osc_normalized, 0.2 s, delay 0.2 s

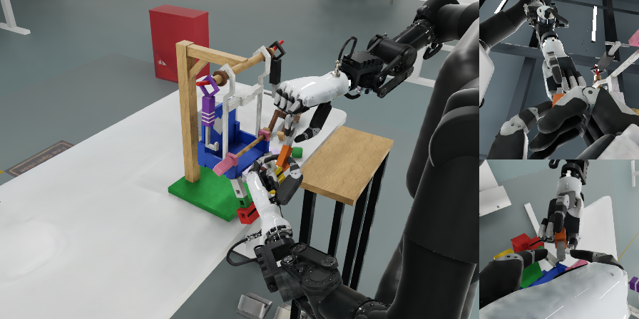R 320 30 240, 8 66 -75, 27 71 65, 28, tips -3 105 203, -6 156 209, -16 119 142, -33 121 143, -50 129 144. L 319 61 208, 0 -72 69, 99 -10 -10, 15, tips 40 114 197, 44 153 200, 41 120 137, 59 124 134, 77 131 132. Camera -9 727 686, 46 -70 -55, -83 -55 1

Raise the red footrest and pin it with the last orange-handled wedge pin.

[-0.049, -0.141, 0.054, 0.037, 0.209, -0.074, 0.25, 0.000, 0.000, 0.000, 0.000, 0.000, 0.000, 0.000, 0.000, 0.000, 0.000, 0.000, 0.000, 0.000, 0.000, 0.000, 0.010, 0.041, -0.040, 0.041, 0.005, -0.018, 1.00, 0.000, 0.000, 0.000, 0.000, 0.000, 0.000, 0.000, 0.000, 0.000, 0.000, 0.000, 0.000, 0.000, 0.000, 0.000]
